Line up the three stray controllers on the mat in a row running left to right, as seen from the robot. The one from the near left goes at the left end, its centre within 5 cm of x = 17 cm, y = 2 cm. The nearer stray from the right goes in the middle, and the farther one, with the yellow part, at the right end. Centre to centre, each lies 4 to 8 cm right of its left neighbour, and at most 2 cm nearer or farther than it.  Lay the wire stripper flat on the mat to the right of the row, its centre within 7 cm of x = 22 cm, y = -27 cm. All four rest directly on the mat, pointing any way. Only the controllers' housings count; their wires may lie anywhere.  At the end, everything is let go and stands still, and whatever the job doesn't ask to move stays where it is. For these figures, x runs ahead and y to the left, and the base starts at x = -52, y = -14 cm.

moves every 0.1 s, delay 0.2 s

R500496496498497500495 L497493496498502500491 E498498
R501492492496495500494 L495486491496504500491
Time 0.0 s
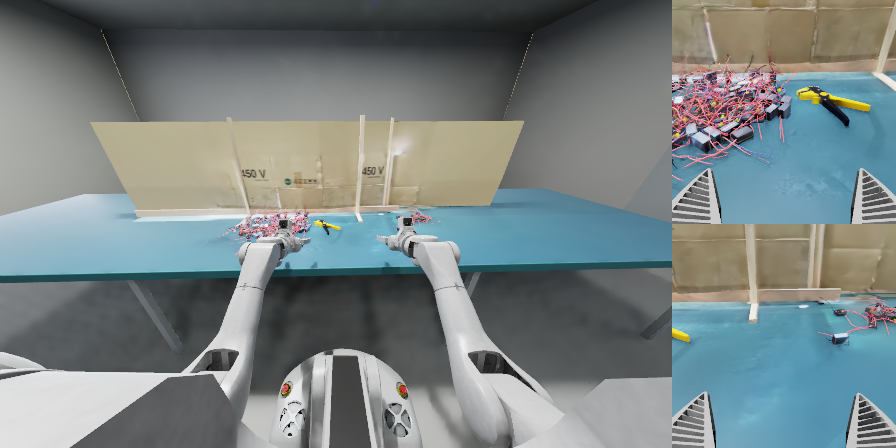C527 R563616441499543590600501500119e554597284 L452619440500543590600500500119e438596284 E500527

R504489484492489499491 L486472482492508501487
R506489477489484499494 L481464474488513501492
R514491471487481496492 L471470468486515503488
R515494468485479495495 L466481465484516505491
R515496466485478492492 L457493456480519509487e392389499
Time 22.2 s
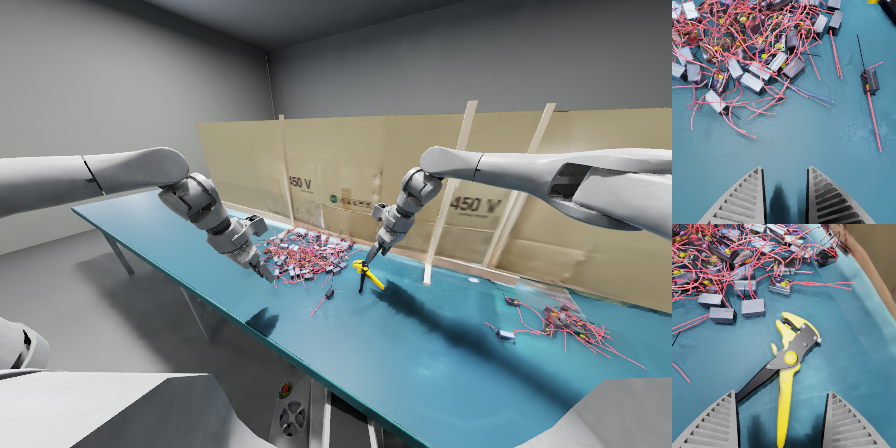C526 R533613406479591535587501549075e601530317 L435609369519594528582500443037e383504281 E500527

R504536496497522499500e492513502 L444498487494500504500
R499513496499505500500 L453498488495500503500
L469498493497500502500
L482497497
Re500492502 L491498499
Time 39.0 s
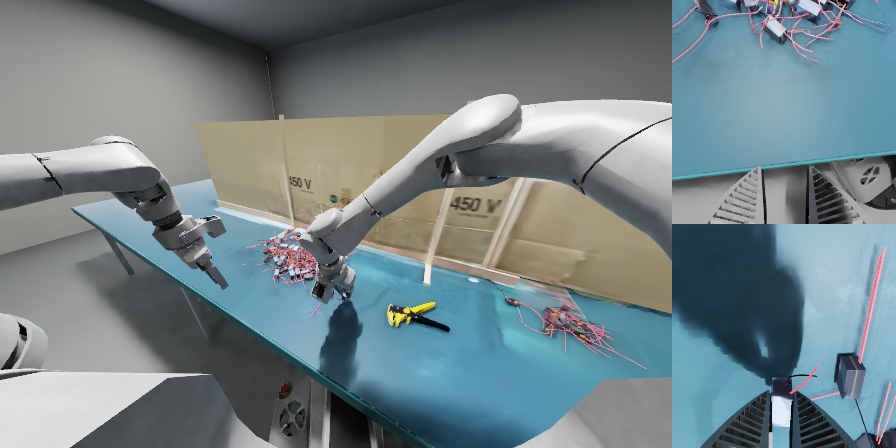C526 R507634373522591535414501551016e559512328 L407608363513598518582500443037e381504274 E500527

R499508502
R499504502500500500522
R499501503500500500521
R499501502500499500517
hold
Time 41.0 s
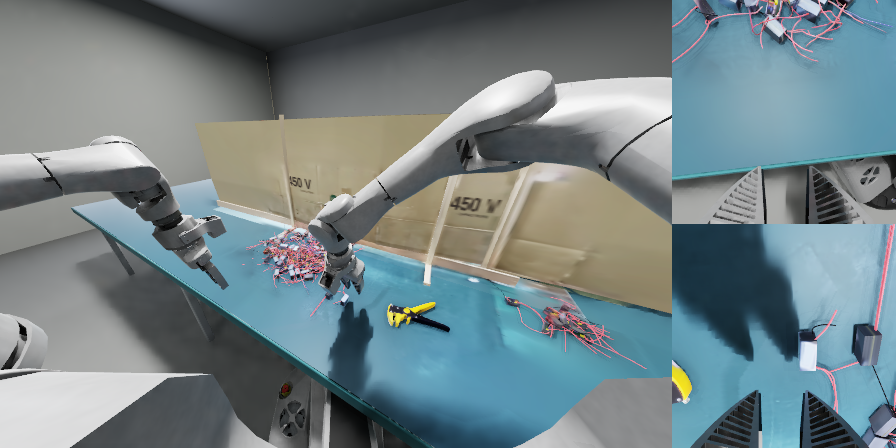C526 R520622373526591532421501561035e569505326 L407608363513598518582500443037e381504274 E500527

R567496500501518501500
R566497500501518501500
R566497500500518500500
R565497500500518500500
R566497500500519501500
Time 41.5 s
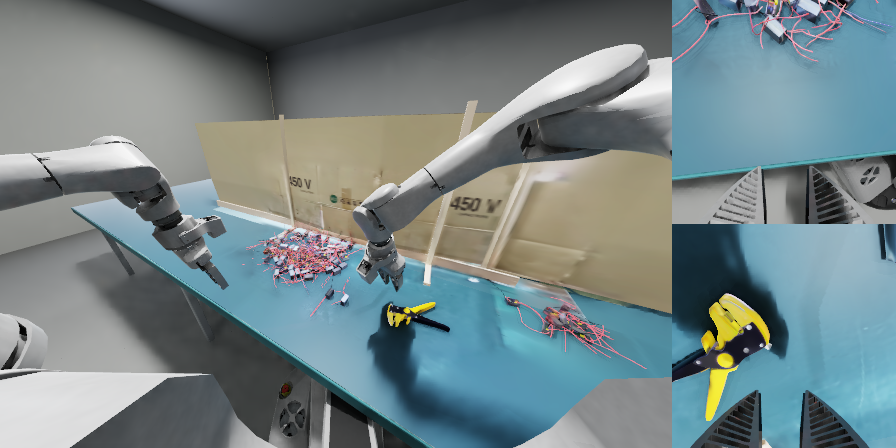C526 R555621374534591522443501582035e589501321 L407608363513598518582500443037e381504274 E500527

R566497500501519501500
R565496500501518501500
R565496500500518501500
R565497501500518501500
R565497501501518500500
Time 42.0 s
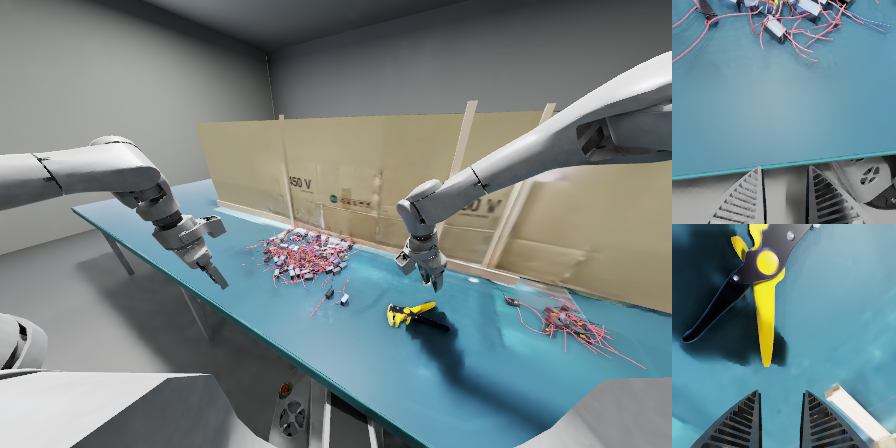C526 R586621373539591512468501595035e603501313 L407608363513598518582500443037e381504274 E500527

R564497500501518500500
R564497501501518501500
R565498501500518501500
R565498500500518500500e508507493
R564501499500517500500e505509497
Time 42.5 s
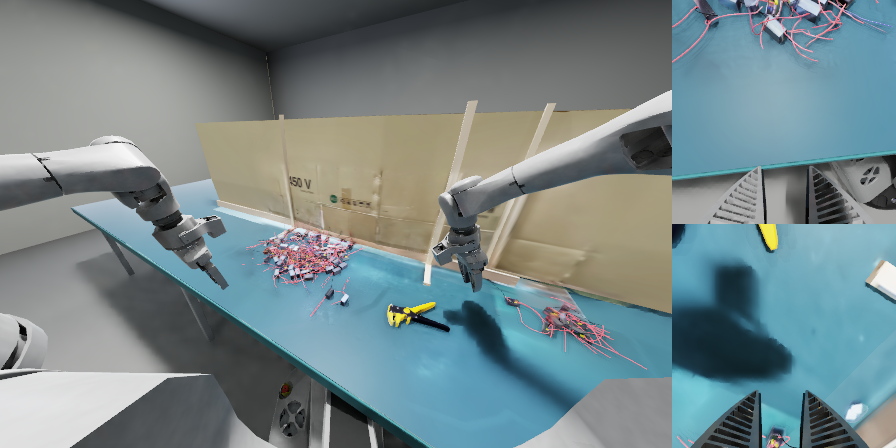C526 R624620374541591498503501600035e614505306 L407608363513598518582500443037e381504274 E500527

R561501500500517501500
R551511498500514501500
R540522497500511501500
R520522498500507501500
R508518498499504501500
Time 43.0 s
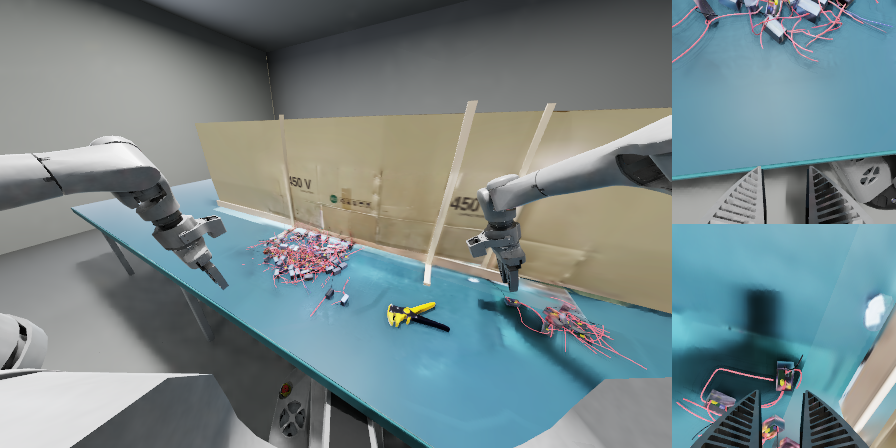C526 R653623374540591488529500596035e616512305 L407608363513598518582500443037e381504274 E500527

R498509501
R496504501e497498503
R494501502
R497497504
R497498504
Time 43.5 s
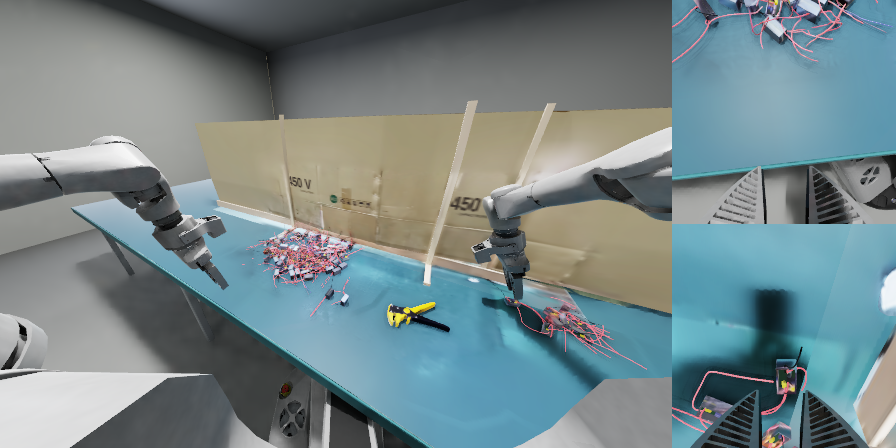C526 R656628372539591485532502595035e614518307 L407608363513598518582500443037e381504274 E500527

R497499502
R497499502
R498499502
hold
hold
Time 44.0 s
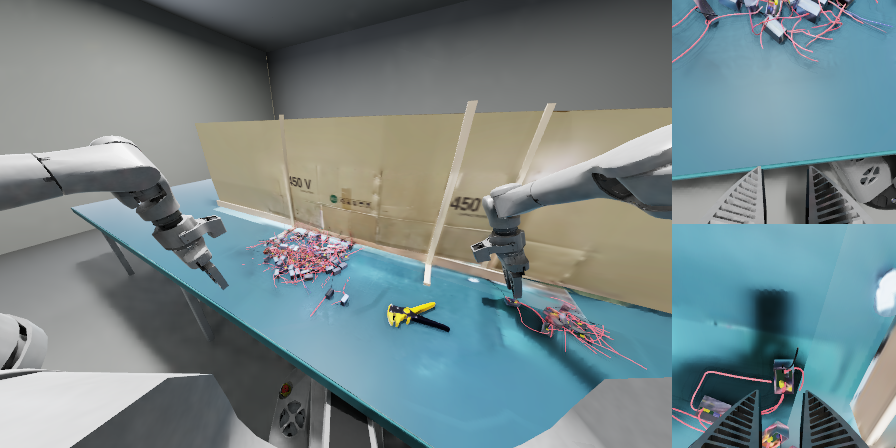C526 R656628373538591485532502595035e614517307 L407608363513598518582500443037e381504274 E500527

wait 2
R504506498501498499500
R508512496
R509517493499499499500
R508522495
R504522496
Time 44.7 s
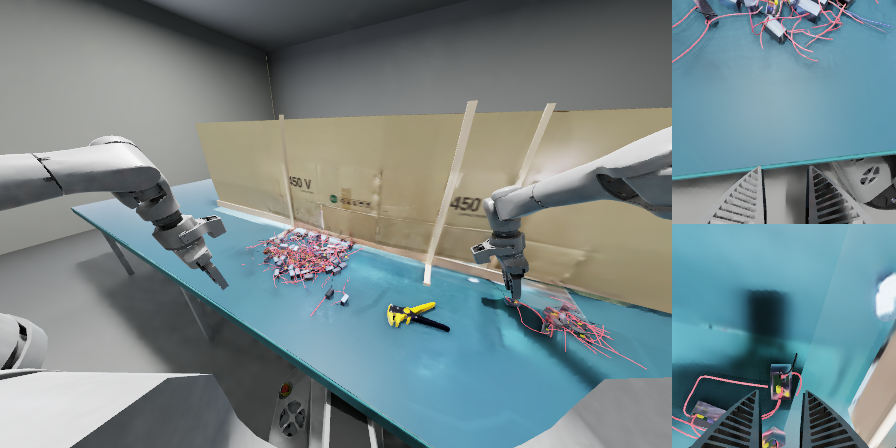C526 R657631373539591488530500595035e615518307 L407608363513598518582500443037e381504274 E500527

R500519497
R498513498
R499509498
R499505498500499501464
R499503499500499501464
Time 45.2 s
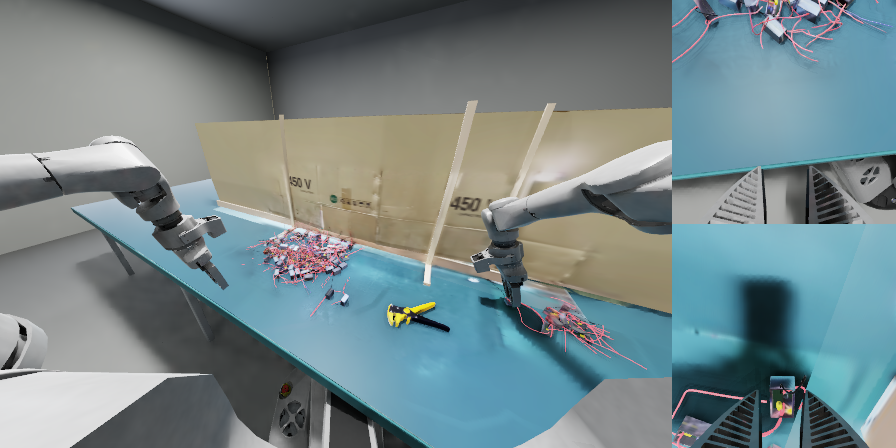C526 R658638372540591487530501595035e614523307 L407608363513598518582500443037e381504274 E500527

R499502498500500500474
R499502498499500500474
R499502498499500500474
R498497501
R497492503
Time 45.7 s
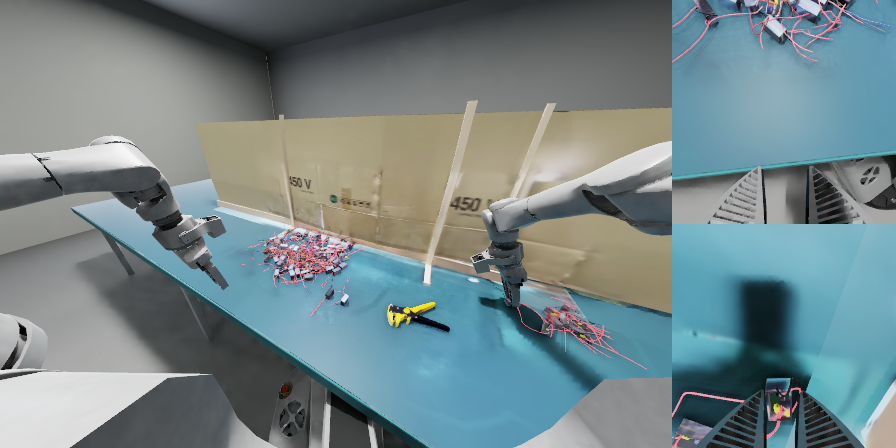C526 R658638372539591488529500596026e614522307 L407608363513598518582500443037e381504274 E500527

R494481507
R491472510
R490470508
R492471506
R497482503
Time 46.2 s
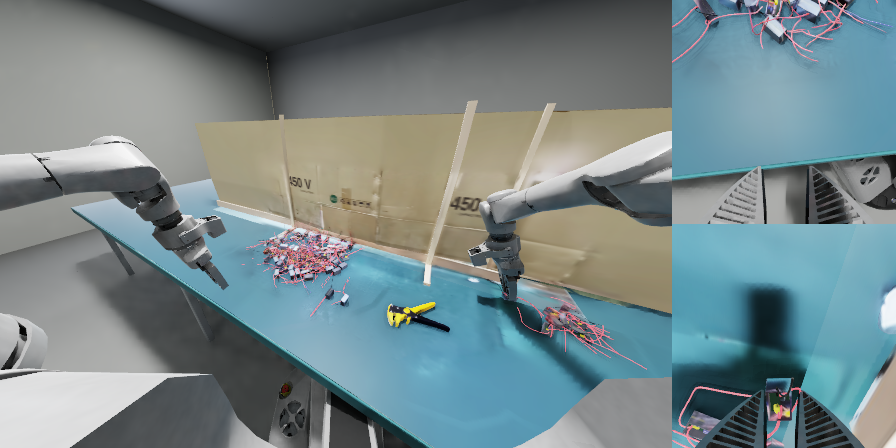C526 R654631374538592487530501596026e613520308 L407608363513598518582500443037e381504274 E500527

R502492502
R504497499
R504498499
R505498499
R505498499
R503498499
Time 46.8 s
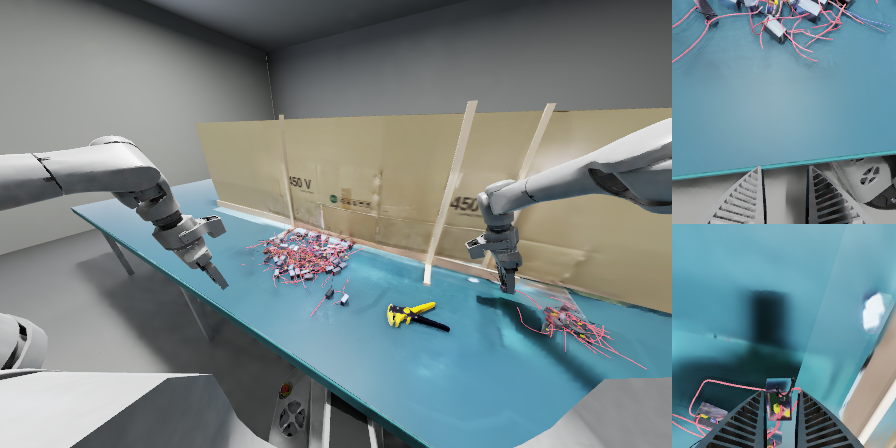C526 R652626376538591487529501596026e613516308 L407608363513598518582500443037e381504274 E500527

R502499500
hold
hold
hold
hold
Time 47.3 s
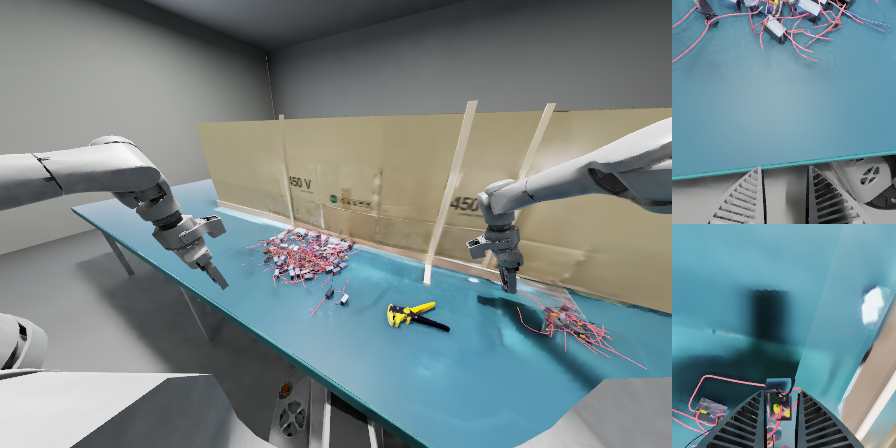C526 R653625376539591487530501595026e613514308 L407608363513598518582500443037e381504274 E500527

R493497499500497500490
R486493498500495500490
R471491499501490501490
R459491500501486500490
R444493499501482501490
R437495498501479501490
R435496497501478500490
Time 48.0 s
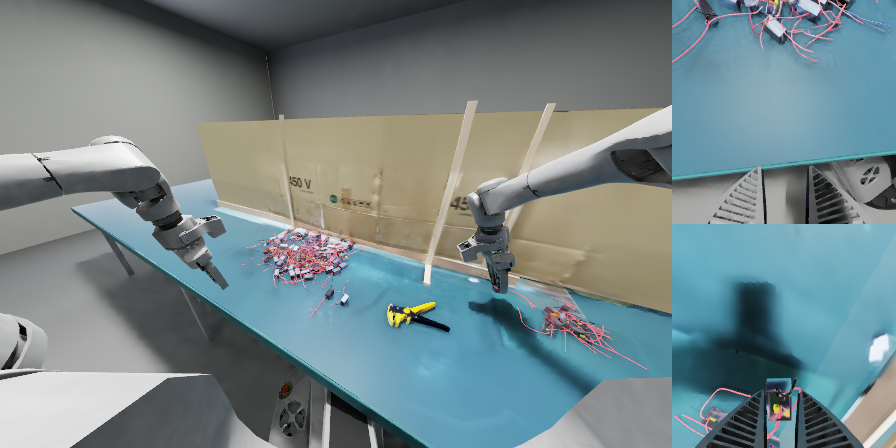C526 R636623374541591495509501600026e614506305 L407608363513598518582500443037e381504274 E500527

R435497497501478500490
R435498497500478500490
R434497498500477500490e491493506
R433497498501477500490e490495508
R434500493500478501490
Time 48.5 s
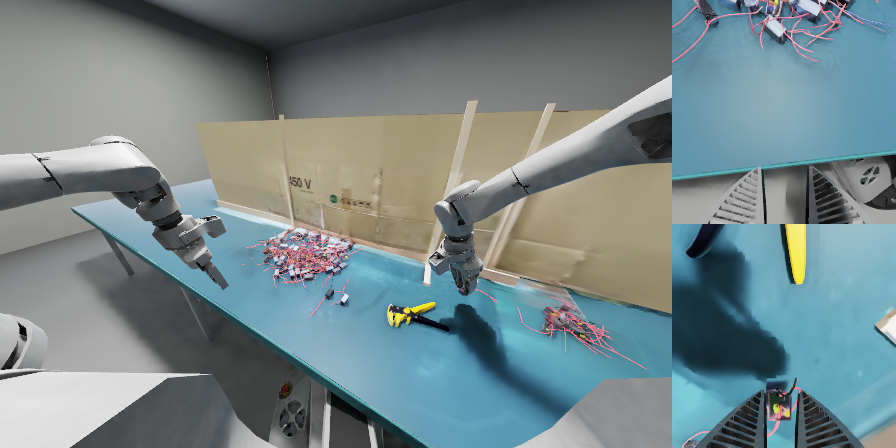C526 R603622372540591512469501595026e611498307 L407608363513598518582500443037e381504274 E500527

R433501494500478501490
R433500495500478500490
R433501494500478500490
R433501493500477500490
R433502493500477500490
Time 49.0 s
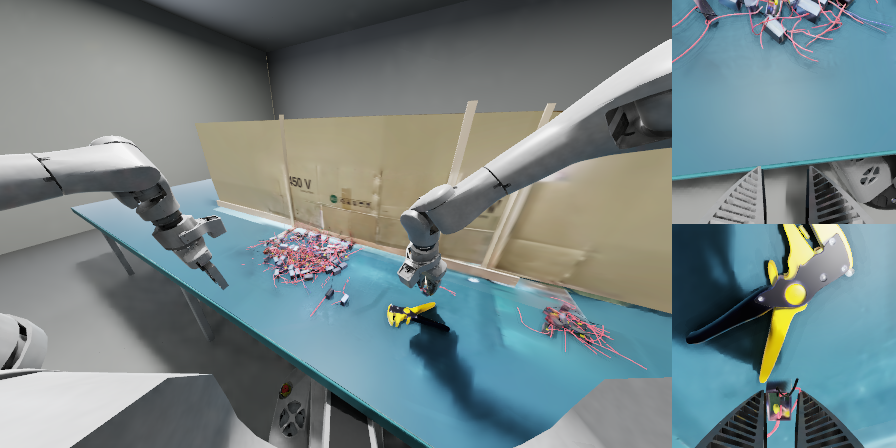C526 R570622370532591526435501576026e601495313 L407608363513598518582500443037e381504274 E500527

R432502492499477500490
R433504492499477500490
R433507491499477500490e471507514
R440518491499480500490e472516515
R449528492499483500490
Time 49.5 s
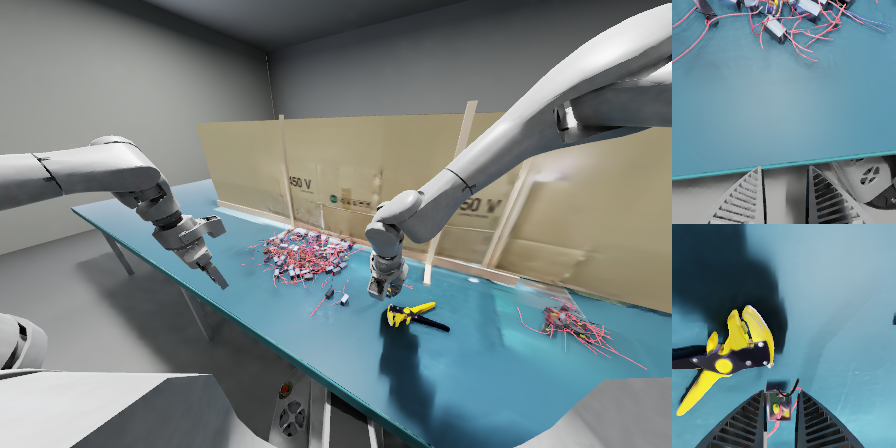C526 R540622368520591536412500548026e588494319 L407608363513598518582500443037e381504274 E500527

R463529493499488500490
R474527494499492501490
R486522496499496501490
R496519496499499500479
R499513497500500500479
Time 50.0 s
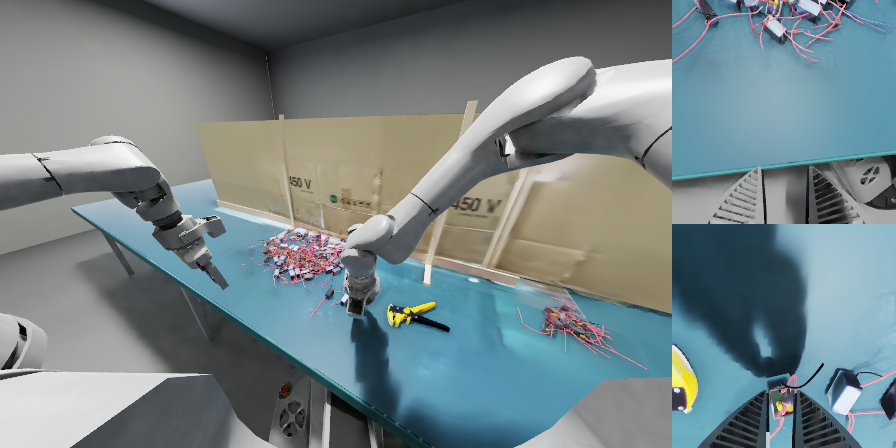C526 R520634366512591540404500527021e577502325 L407608363513598518582500443037e381504274 E500527

R499508499500500500479
R500506498499500500530
R501505496499500500530
R500500500500500500525 B500500500
R500500500500500500505
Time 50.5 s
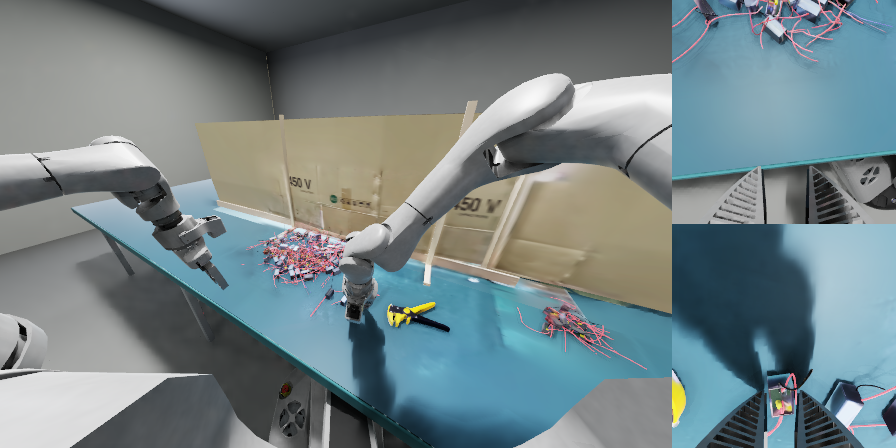C526 R520637366512591540404500527046e575505326 L407608363513598518582500443037e381504274 E500527

hold
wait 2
R499492500
R499484500
R500466496497500501500
R503453492494500502500
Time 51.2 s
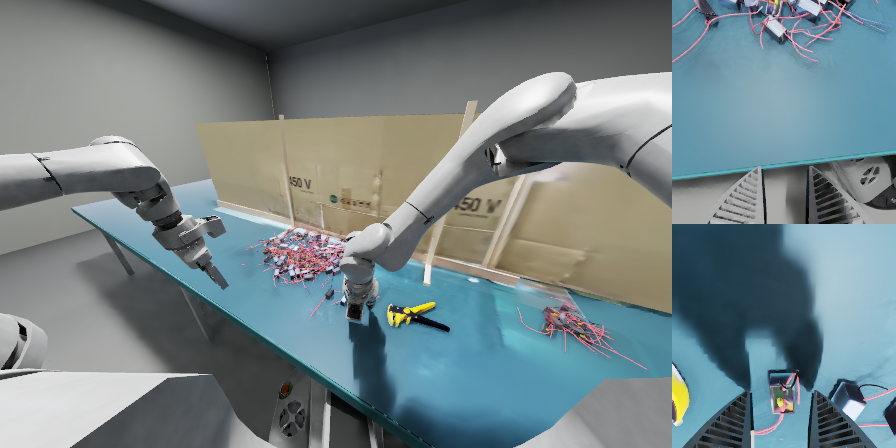C526 R520634367512591541404501527050e578502324 L407608363513598518582500443037e381504274 E500527

R506446487490500503500
R509446480486501505500
R506458486489501504500
R503471494494500503500
R500486497497500502500
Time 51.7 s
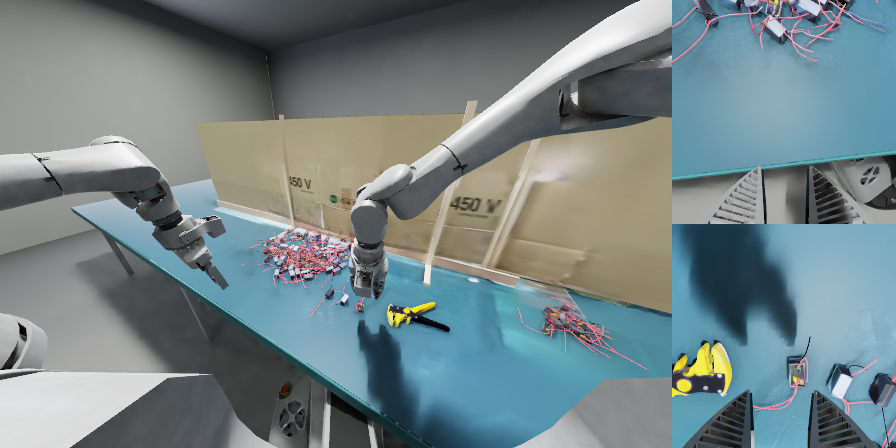C526 R524612358508597523404502527050e589490318 L407608363513598518582500443037e381504274 E500527

R498494499
R498498499
R498498499
R498498499
R498498499
R498499499
hold
